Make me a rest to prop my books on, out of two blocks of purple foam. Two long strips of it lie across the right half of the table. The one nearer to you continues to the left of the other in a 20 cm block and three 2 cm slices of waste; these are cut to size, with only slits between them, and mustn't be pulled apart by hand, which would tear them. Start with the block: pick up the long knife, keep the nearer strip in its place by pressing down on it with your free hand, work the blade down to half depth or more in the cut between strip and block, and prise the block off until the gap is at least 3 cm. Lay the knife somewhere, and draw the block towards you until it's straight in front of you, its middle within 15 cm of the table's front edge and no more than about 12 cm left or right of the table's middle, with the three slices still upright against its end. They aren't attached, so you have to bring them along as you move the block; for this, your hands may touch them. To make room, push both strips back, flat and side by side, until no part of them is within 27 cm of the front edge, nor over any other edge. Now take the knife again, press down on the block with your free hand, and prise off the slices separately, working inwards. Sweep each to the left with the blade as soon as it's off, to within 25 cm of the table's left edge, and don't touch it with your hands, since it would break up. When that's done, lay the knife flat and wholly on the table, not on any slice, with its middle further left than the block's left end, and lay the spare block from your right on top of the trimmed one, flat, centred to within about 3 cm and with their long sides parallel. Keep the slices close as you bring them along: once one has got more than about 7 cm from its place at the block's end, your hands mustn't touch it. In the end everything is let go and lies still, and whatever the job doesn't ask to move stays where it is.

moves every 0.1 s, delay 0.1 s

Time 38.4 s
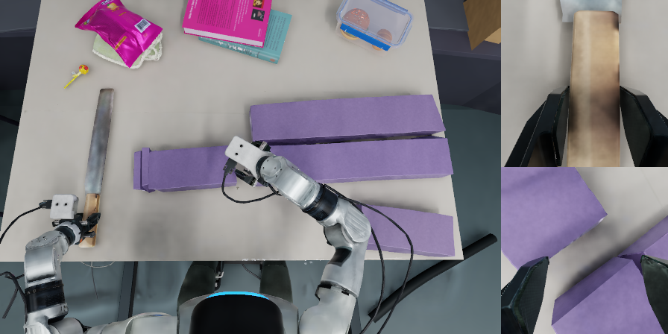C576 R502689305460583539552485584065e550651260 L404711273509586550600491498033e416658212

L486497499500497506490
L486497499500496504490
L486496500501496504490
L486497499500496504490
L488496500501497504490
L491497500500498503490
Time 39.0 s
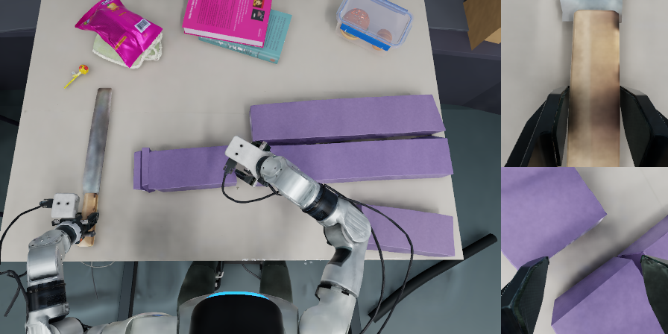C576 R502689305460583539552485584065e550651260 L402711273504587550600496499033e416658212

L495496501
L498497501
L500497502
L500498502
L500498502
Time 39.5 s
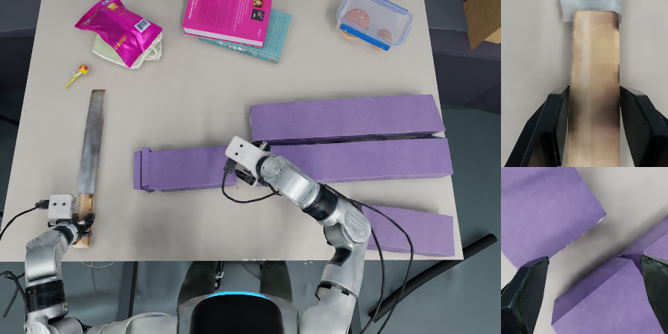C576 R502689305460583539552485584065e550651260 L400711272501587549600498501033e416658212

L501498502
L501499502
L501499502
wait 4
R500500500500500500460 L501500500501500500515
R500500500500500500460 L500500500501500500515
R500500500500500500460 L501500500501500500513
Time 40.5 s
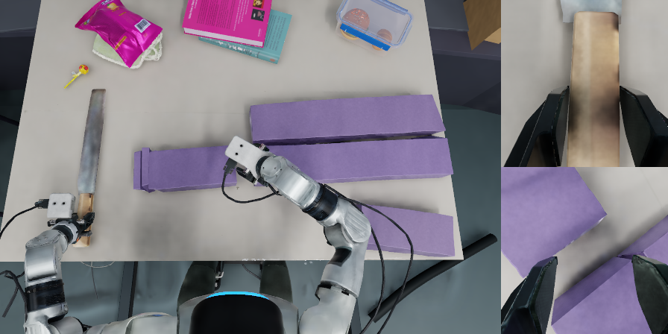C576 R502689305460583539552485584033e550651260 L400710273501586551600498500045e416658212

R500500500500500500468 L500503497
R500500500500500500480 L500503497
L501502497
L500502498
hold
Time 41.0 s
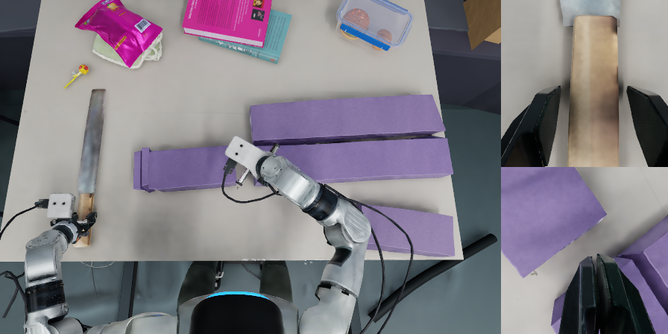C576 R502689305460583539552485584000e550651260 L400710273501586550600498501047e416658212

hold
L500487493
L501474485
L502472488
L507477505503507501500
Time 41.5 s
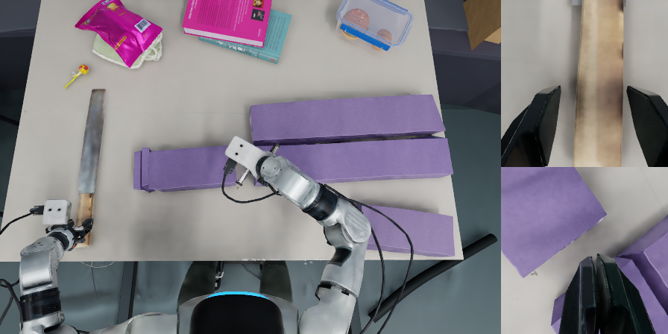C576 R502689305460583539552485584000e550651260 L399706267500587548600499502047e416655209

L509487514503512503500
L512492517502518506500
L513495518501521508500
L514495520501523508500
L515496520501523508500
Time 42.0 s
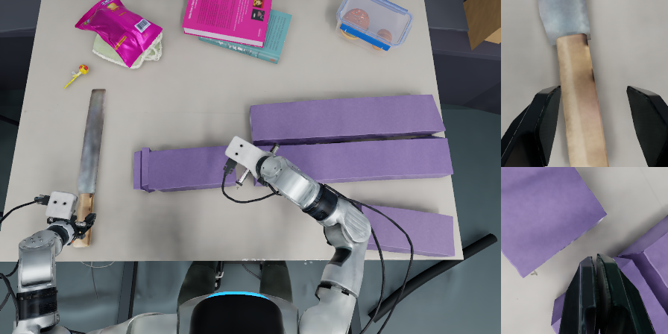C576 R502689305460583539552485584000e550651260 L404702274506586551598504481047e415651210

L514497519501523508500
L513497518501523508500
L513497517501523508500
L513497517500522509500
L512498516500522509500
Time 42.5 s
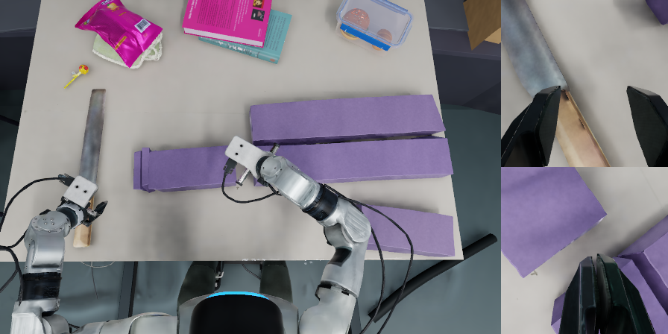C576 R502689305460583539552485584000e550651260 L411699283515585550585515449047e415648217

L511499516500522509500
L510506512499522509500
L510509511499522509500
R499509499 L511513510499522509500
R498517499 L511513510499522509500
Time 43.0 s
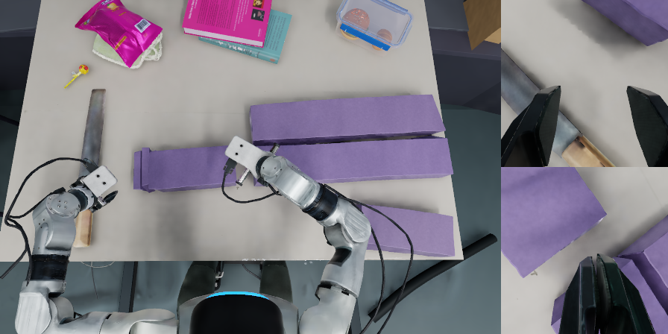C576 R502689305460583539552485584000e550651260 L418699291522586546561525425047e416649224

R497524499 L511512511500522510500
R497525500 L510511511500521509500
R499517500 L506508507500515507500
R499515500 L505507506500513506500
R499514499 L505505506500511505500
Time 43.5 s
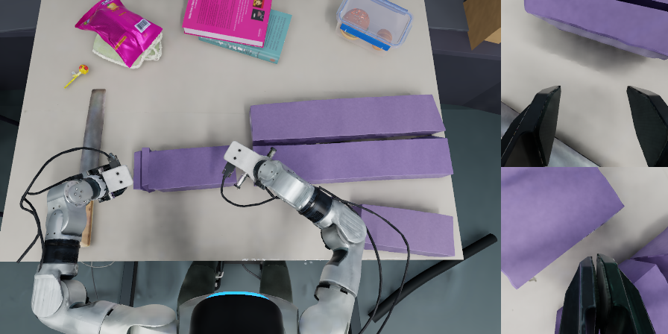C576 R501697305460583539552486584000e549655259 L423703296526588540534531411047e418655231

R499515499 L507504508500512504500
R498513499 L505503506500510504500
R499509499 L502502504500507503500
R500506499 L503501504501506503500
R500504498 L504501506501507503500
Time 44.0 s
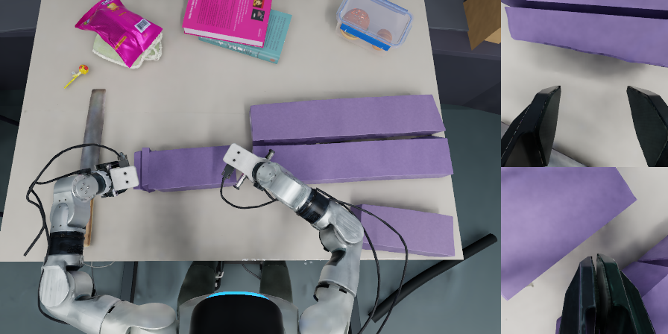C576 R501701305460583539552485584000e549657259 L425705298527589537519533407047e419656234

R500503498 L506501507501508503500
R500503498 L505501506501508503500
R500503498 L503500504500505502500
R500502498 L502499502
R499501499 L501498502
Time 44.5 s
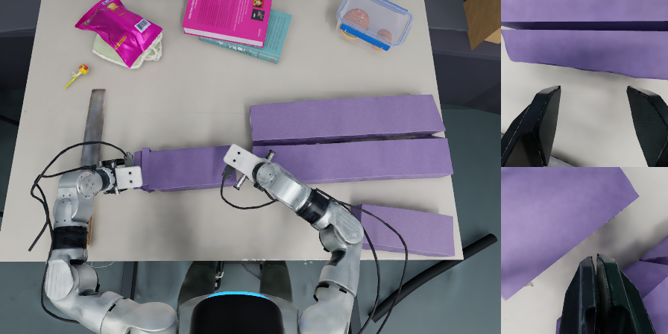C576 R501702305460583539552485584000e549658258 L427706300527590535510534406047e421657236

L501498502
L501498502
L501498502
L501498502
hold
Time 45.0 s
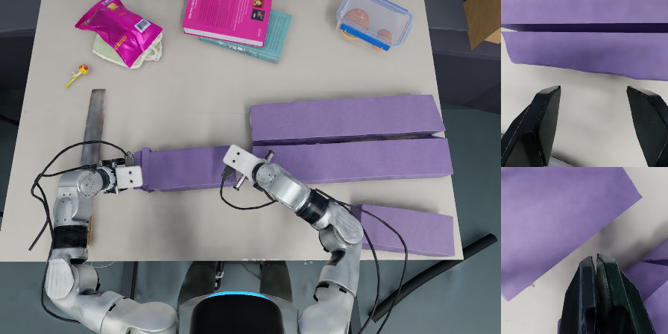C576 R500702305460583539552485584000e549658258 L427706300527590535509534406047e421657237

hold
hold
hold
R497500500 L505499499
R494500499 L509499498
R493500499 L511499498
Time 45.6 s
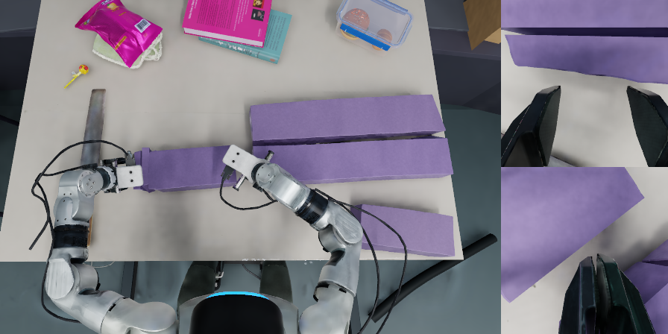C576 R500702305460583539552486584000e548658259 L428705300527590535509534406047e421657237

R495498501 L505499499
R495497501 L505498499
R494496501 L505498498
R492496501 L507498498
R492495501 L507498498
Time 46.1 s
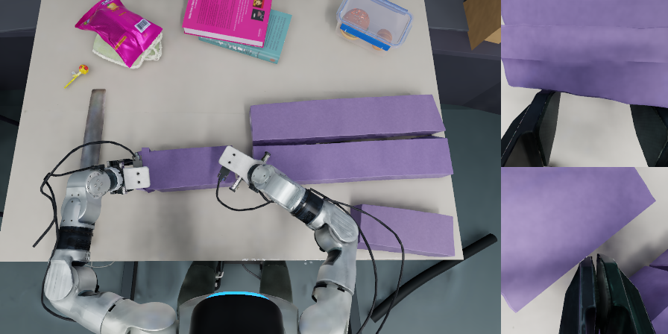C576 R498703304461584539552485584000e547659259 L432705299527590534508534406047e420657236

R493495501 L505498499
R494495501 L504498499
R494495501 L503499499
R494495500 L503499499
R494495500 L502499500
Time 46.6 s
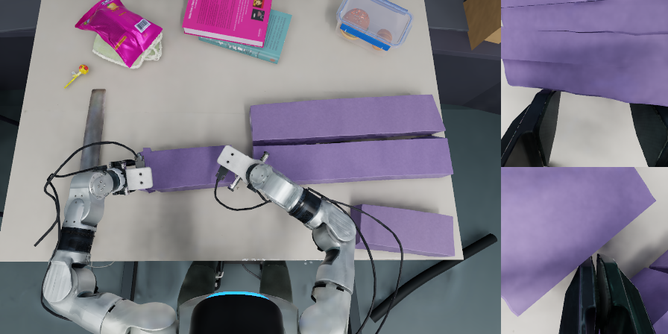C576 R498703305462584539553485584000e546659259 L432705299525590535509534406047e420657235

R494495500 L502499500
R495495500 L502499500
R495496500 L502499500
R496498499 L502499500
R497499499 L502499500
